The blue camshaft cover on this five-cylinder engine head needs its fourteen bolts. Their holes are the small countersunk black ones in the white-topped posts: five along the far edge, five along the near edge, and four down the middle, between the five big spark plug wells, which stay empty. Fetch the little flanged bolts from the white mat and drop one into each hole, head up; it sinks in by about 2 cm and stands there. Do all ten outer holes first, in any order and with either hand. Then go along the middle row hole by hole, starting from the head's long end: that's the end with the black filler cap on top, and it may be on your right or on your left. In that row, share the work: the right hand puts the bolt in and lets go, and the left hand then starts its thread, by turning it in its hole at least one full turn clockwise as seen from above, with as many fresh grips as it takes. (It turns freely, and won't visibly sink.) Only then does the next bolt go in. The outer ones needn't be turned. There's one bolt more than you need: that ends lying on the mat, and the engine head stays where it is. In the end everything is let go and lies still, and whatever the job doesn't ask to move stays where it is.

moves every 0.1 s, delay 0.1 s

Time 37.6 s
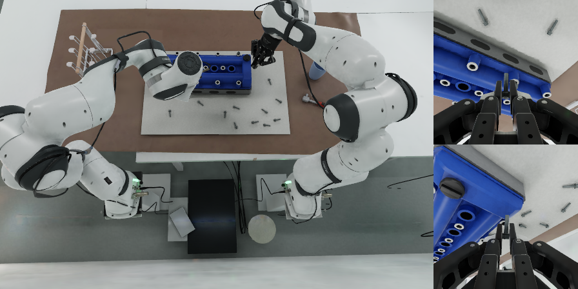C572 R539747418465590476558501419012e593649324 L465744395483593533411500454012e387647300

R474504487486499517490 L533522536516503509490
R483506493490500511490 L527521524509503506490
R486509495491500510490 L524523518507502504490
R487510496491500510490 L519521514506502504490
R488509495491500509490 L517519512505502503490
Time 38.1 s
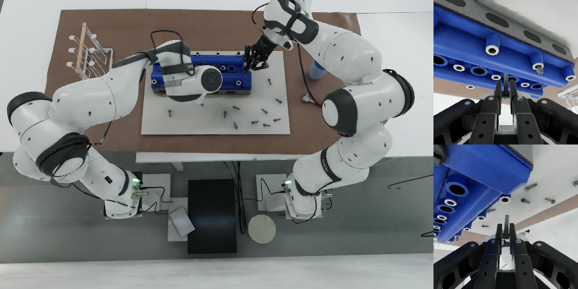C572 R528747411447576463559502419012e593651328 L472747407472580553411499455012e398647309

R491512497492500508490 L515520507504502503490
R494513498493500507490 L514520505503501503490
R496513499494500506490 L512519503502501502490
R498511500495500504490 L512518502
R500511501495500504490 L511517502
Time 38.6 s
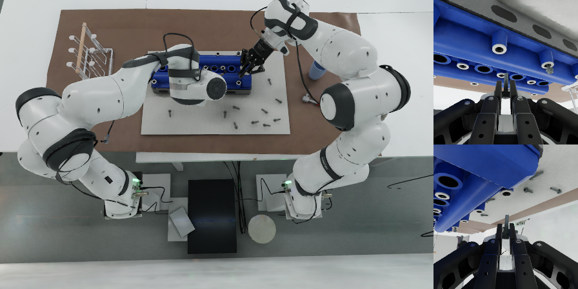C572 R524750408440567457559502419012e593653332 L473749410470575560410500456012e401648312

R500511501495500504490 L510516501
R501511502496501503490 L510516501
R501511503496501502490 L510516501
R502510503497501501490 L510516500
R502509503 L511516500
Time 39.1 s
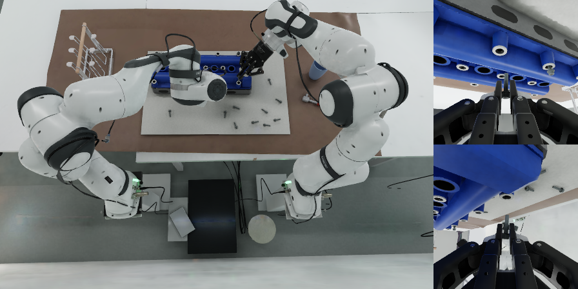C572 R523752408437563455559502419012e593654335 L473750410470574560410500456012e402648312

R503508503 L511515500
R503507503 L511515500
R503506503 L511514500
R503506503 L510513501
R503506503 L508510501
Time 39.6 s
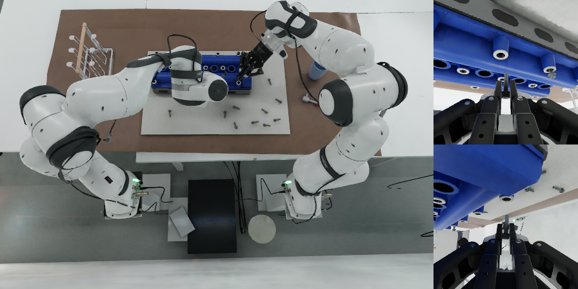C572 R523753408436563455559502419012e593654336 L474752410470574560410499456012e403649313

R502505503 L506505501
R502504503 L503501500
R501502503 L501498499
R500500503 L500497499
R499498502 L499497498
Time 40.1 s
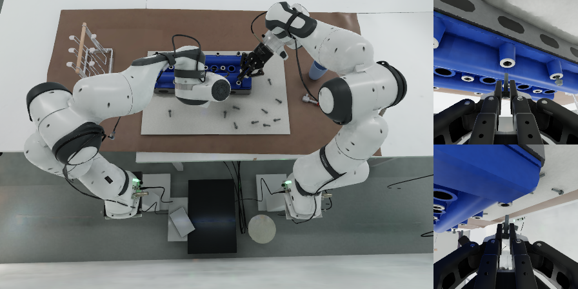C572 R523755408436562454559501419012e593655337 L476755410470575559410498456012e405649316

R499498501 L498497498
L498497498
L498497498
L497497498
L497497499
L497498499
L497498499
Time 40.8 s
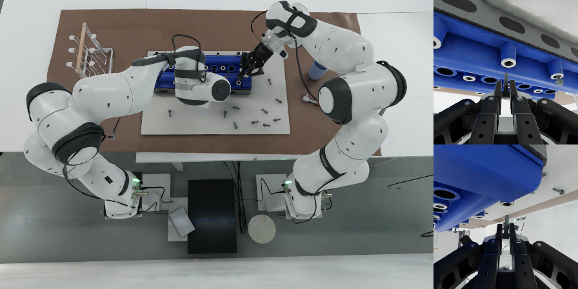C572 R523754409436562455559501419012e593655337 L477754410470575559410499456012e405649316

L496499499
L496500498
L497501498
L498501498
R501505500 L499506499
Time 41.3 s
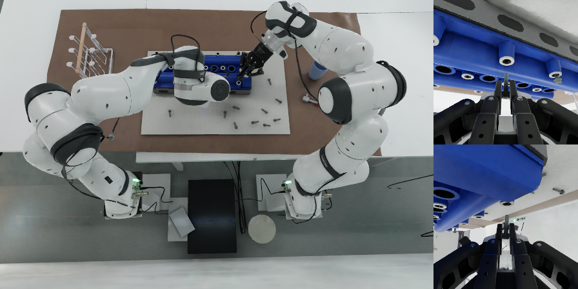C572 R523754408436562455559501419012e593655337 L476754410470575559410499456012e404649315

R501509500 L500509500
R501509500 L500509501
R500511500 L501510502
R500511500 L502510502
R500512501 L503511503
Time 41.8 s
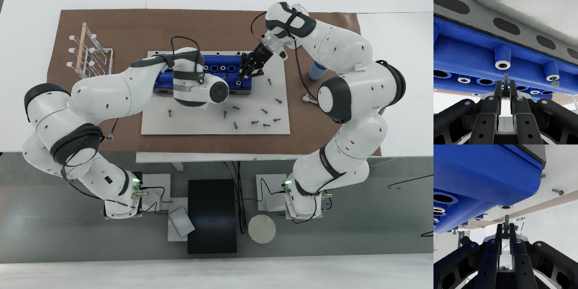C572 R523755408436562454559500419012e593655338 L475755409470575559410498457012e404649315

R500513502 L504512503
R500513502 L504513503
R500513502 L505514504
R500512502 L505513504
R500510502503499500490 L506513504
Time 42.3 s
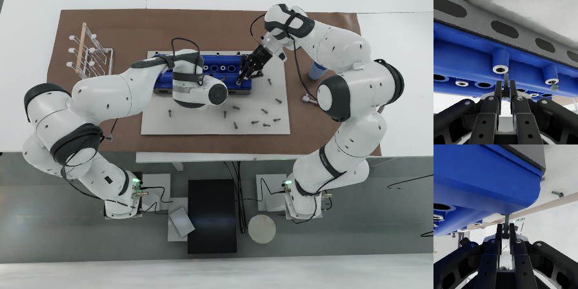C572 R523758408436561453559499419012e593656340 L474757409470575560410499457012e404649315

R501509502503499500490 L506512505
R501508502503499500490 L507511505
R501508502503500499490 L507510505
R501508502 L507510505
R501508502 L507510505
R501507500 L507509505
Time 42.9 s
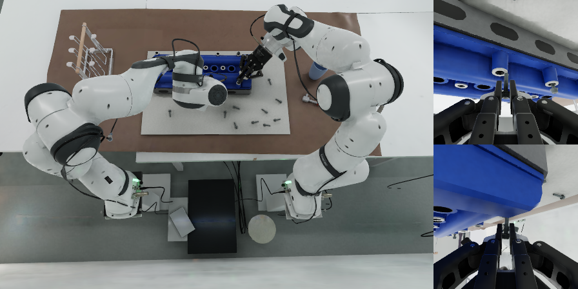C572 R523759408436561454558499419012e593656340 L474758409470575560410499457012e404649315

R501506499 L506507505
R501504498 L504507504
R501502499 L503506502
L500503501
hold
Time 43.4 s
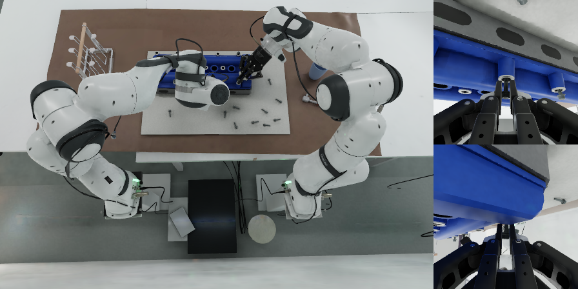C572 R523761409436562455558501419012e592656340 L476761410470575559410498457012e407650318

R501499499 L499493501
R501499499 L499493500
R501499499 L499494499
R501499499 L499494499
R501498499 L499494499
R501498499 L499494499
R501498499 L499494499
R501498499 L499494499
R501498499 L499495499
L499496499
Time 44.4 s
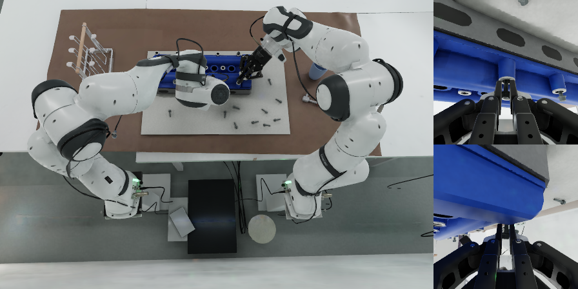C572 R523761409437563455559501419012e592656340 L476761410470575559410499456012e407650318

L499498499
hold
L499502499
L499503499
L499503499
L499503499
L499503499
L499503499
R500500500500500500515 L499503499499500501515
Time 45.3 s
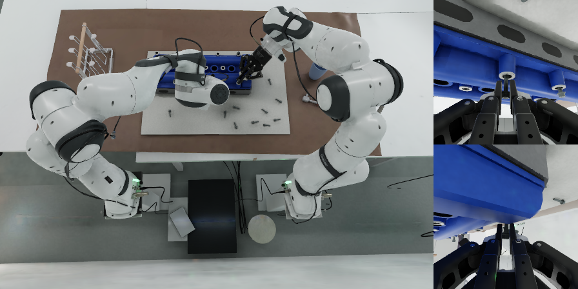C572 R523761409437563455559501419012e592656340 L476760410471575559410499456012e406650317

R500500500500500500515 L499503499499500501515
R500500500500500500515 L499503499499500501515
R500500500500500500507 L499503499500500501507
L499503499
L499502499
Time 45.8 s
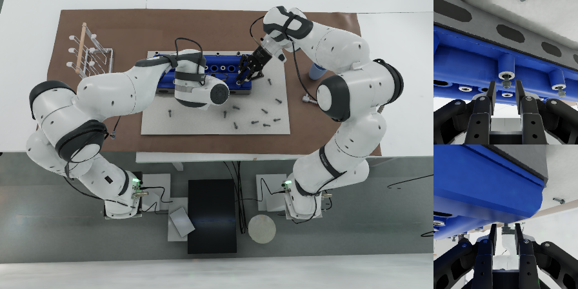C572 R523761408437563455559501419027e592656340 L476760410471575559410499457027e406650317

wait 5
R500499500 L501500500
R500498500 L501499501
R502492501500496500507 L501488499500496500506
R503485501501492500507 L501478498501493500506
R511476504501485500506 L503476483501488500506
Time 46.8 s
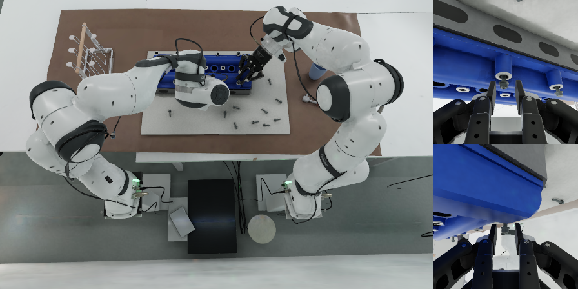C572 R524760408438563454560501420030e592656340 L475759410469574559410497456030e406650317

R518469509502480500500 L506478468502484500500
R516475512502483501500 L506484469502487500500
R518483515502484502500 L505504473502488499500
R520492516501483502500 L503523479502487499500
R522496516500481502500 L501536483501485499500
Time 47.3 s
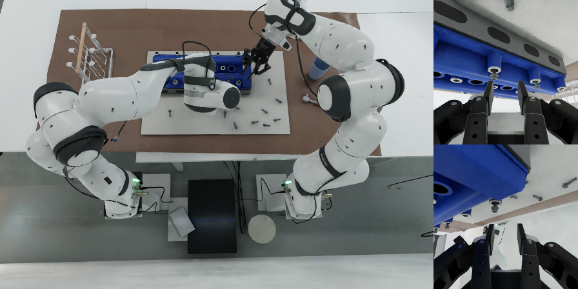C572 R530751408449567446573501432034e593656340 L476754401459572556418497443033e408650316

R526500519500479502500 L502547486501484500500
R530502522500477502500 L504552489501483500500
R524504520500481502500 L506542493501486500500
R526508521500480502500 L508538497501487500500
R530512521501477502500 L508534499502487500500
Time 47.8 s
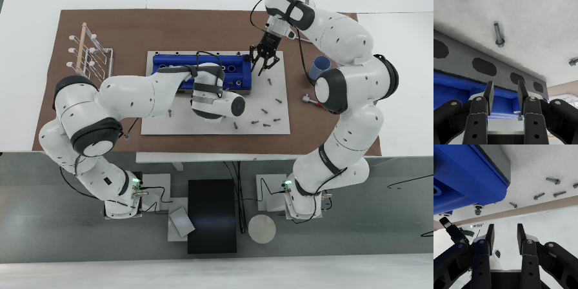C572 R541750412464569438587502451034e593661347 L474770396449571549429497430033e416654323

R534517521501474502500 L507528500502488500500
R534521522501473501500 L507524500502490500500
R531527521500473501500 L506518500501493500500
R527532519500473501500 L506513501501495500500
R521537517500472501500 L505508501501497499500
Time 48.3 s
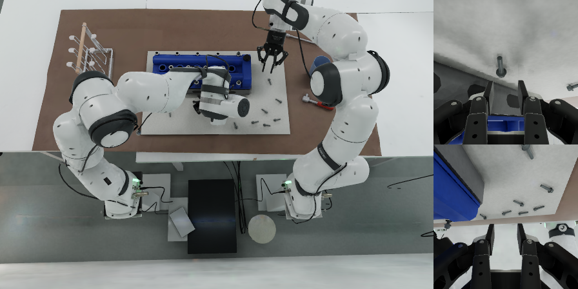C572 R555756417485572433598502480034e593667355 L474780396444570544436497423033e423659330

R518540514500472500500 L505505501502497499500
R512540512500473500500 L504503501502498499500
R508539511501474500500 L504502501
R503536511501477501500 L504502502502498499491
R501532509501480501500 L504502502502498499491
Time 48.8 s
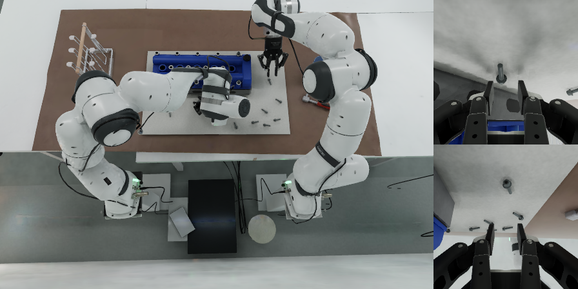C572 R563769419508574433599500512034e590673361 L474781396443570543437497422033e424660331

R500526508501484501500 L504502502501498499492
R500523506500487501500 L504502501
R499518504500491501500 L503502501
R499516503499494501500 L502501500
R499514502499496501500
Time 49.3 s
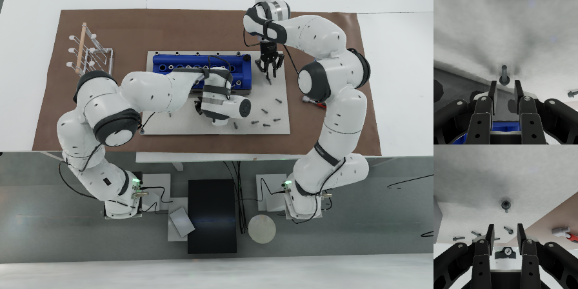C572 R563776421519575437596500528034e587676363 L475782396443570543438499422024e425661331

R500512501499497501500
R500512501499497501500
R500511501499497501500
R500511501499497501500
R500510501499497500500
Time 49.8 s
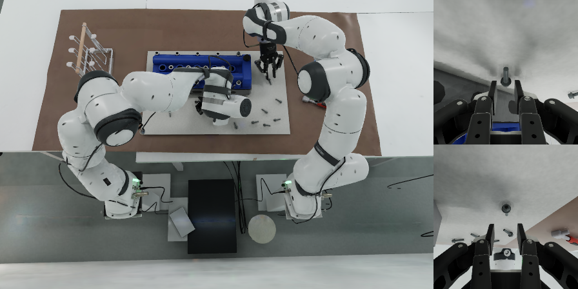C572 R563777421519575437596500528034e587676363 L476782396443570543438499421024e425661331

R500513501499497500500
R500516500
R499518500
R499519500
R499517500498498501491
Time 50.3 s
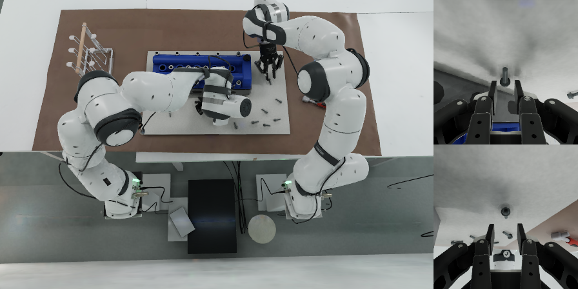C572 R564778421519576437596499529034e587676363 L476782396443570543439498421024e425661331

R499515501498498501491
R499514501499498501491 L500500500
R499513502 L500501500
R499512501 L500502500
R500512501 L500503500
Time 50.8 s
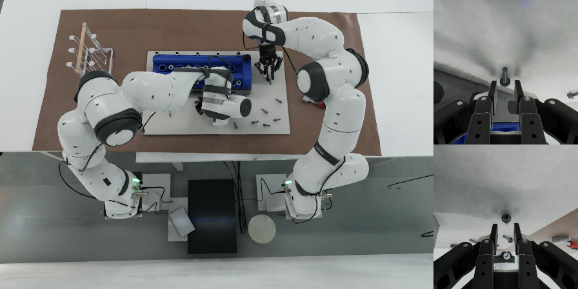C572 R563781421519576437596500529024e587677364 L476782396443570543439498421024e425661331

R500513500 L500504500
R500513500 L500505500
R500513500 L500505500
R500512501 L500505500
R500511501 L500505500
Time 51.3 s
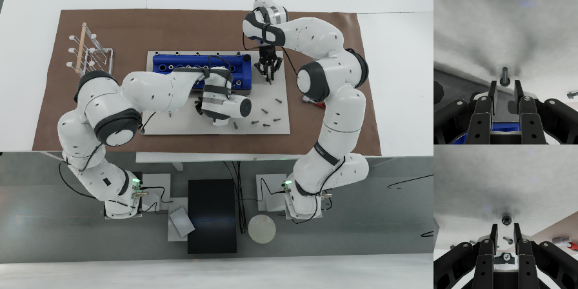C572 R563781421519576437596500529024e587677364 L476782396443570543439498421024e425661331

R500509501 L500505500
R500506501 L500504500
R500502502 L500504501
R500500502 L500502501
R500500502
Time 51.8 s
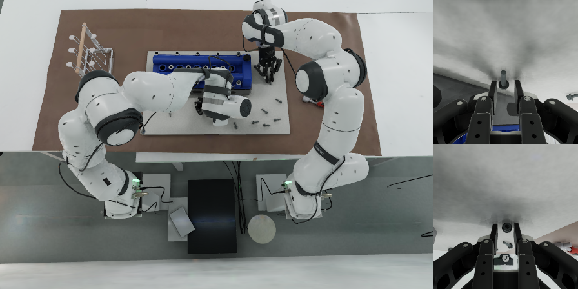C572 R563784421519575437595501530024e587678365 L475783396443570542439498421024e425662332

R500500502
R500500502
R500500502
R500500502
hold
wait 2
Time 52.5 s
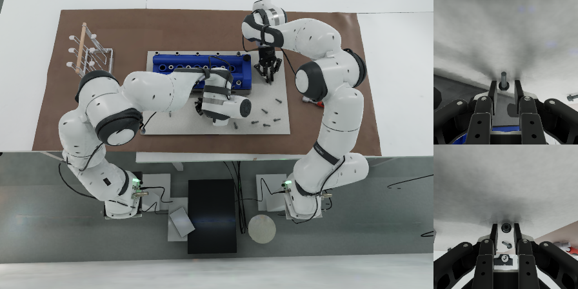C572 R563784421520575437595501531024e586679365 L475784396443570542439498421024e425662332

hold
hold
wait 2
R499500499499500500475 L500499501501501500475
R499500499499500500475 L500499501501501500475
R500500499499500500476 L500500500501500500476
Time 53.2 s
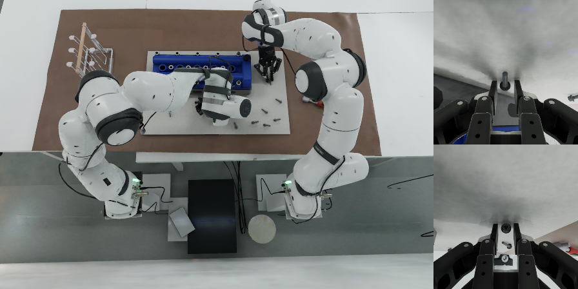C572 R563784422520575437595501531018e586679365 L476783396443570543438498421018e425662332

R500500499499500499488 L499500499500500500488
R500500499500500500488 L499500499500500501488
R500500499500500500488 L499500499500500501488
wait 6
L499499499
R500499499 L500498499
R500492499501498502490 L497488497
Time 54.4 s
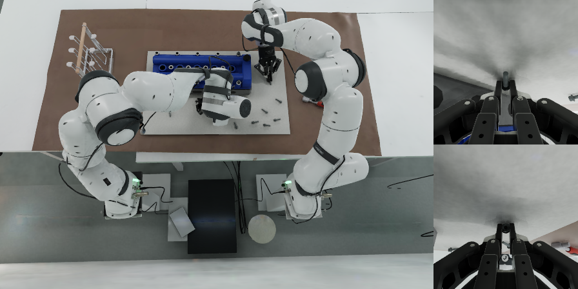C572 R563784422520575437595501531012e586679365 L475783396443570543438499421012e425661332

R500485499503495505490 L495478496
R498474500505491510490 L483472489
R498463501508488514490 L472468483
R500462498508489513490 L469471481
R499457496509488514490 L466484479
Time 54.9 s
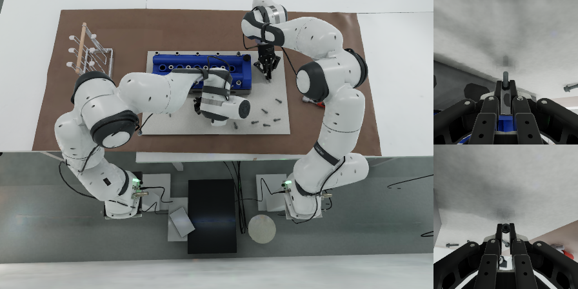C572 R562780424518579441592507539012e587676363 L472779395442568545438499421012e423659329

R496455495509487516490 L465496478497500498490
R490454496510485519490 L472508481496500497490
R486453496510485520490 L480515484496500497490
R481454496510485522490 L488514489497499497490
R478455497510485522490 L494511493498498496490
